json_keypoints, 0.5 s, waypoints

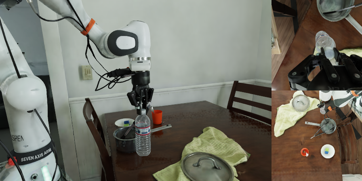R 363 -180 247, -2 0 -100, 100 1 -2, 29. Camera -107 -636 478, 68 70 -21, 71 -70 -5
{"arm": {"points": [365.7, -179.4, 366.5, 338.3, -179.8, 247.1, 387.7, -179.4, 246.0]}}

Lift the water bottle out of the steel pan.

{"arm": {"points": [366.4, -182.3, 328.7, 355.7, -182.8, 208.7, 376.0, -182.7, 208.6]}}
